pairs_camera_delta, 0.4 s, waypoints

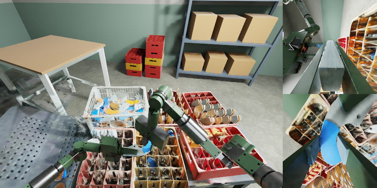R 36 253 657, -5 78 62, -73 -45 51, 35. L -33 285 648, 99 9 -10, -1 79 61, 12. Base. Camera 908, -1 -79 -62

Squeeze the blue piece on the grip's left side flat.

R: position x=+0 y=+5 z=+4 rotation rx=-0.1 ry=+0.4 rz=+0.1 grip=-16 | L: position x=+1 y=-4 z=-3 rotation rx=+0.9 ry=+0.9 rz=-0.5 grip=-12 | base forward=+0 left=+0 turn_left=+0.0
